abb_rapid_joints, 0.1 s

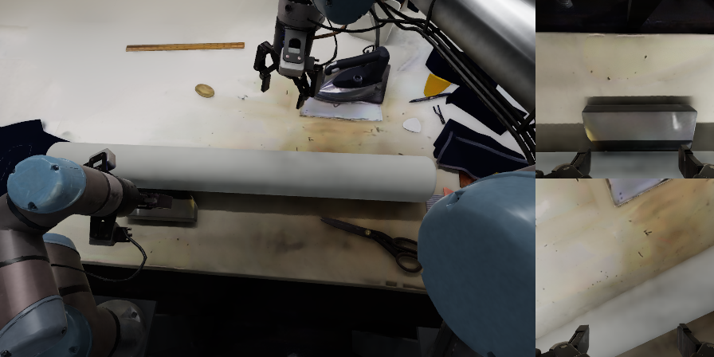R joints 112 -62 69 -86 -77 -129, 519 31 241, -26 15 -96, -49 -87 0, 87. L joints 38 -134 151 -115 -77 -51, 286 329 136, 27 1 -96, -1 100 0, 87. Camera 73 -1 773, 42 8 -90, 9 -99 -5
T_ROB_R: MoveAbsJ [111.7,-62.4,68.8,-85.7,-77.3,-129.1], vmax, fine, tool0;
T_ROB_R: g_MoveTo 87.2;
T_ROB_L: MoveAbsJ [37.8,-134.5,150.5,-115.3,-77.4,-51.0], vmax, fine, tool0;
T_ROB_L: g_MoveTo 87.2;

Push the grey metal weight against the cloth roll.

Stop;
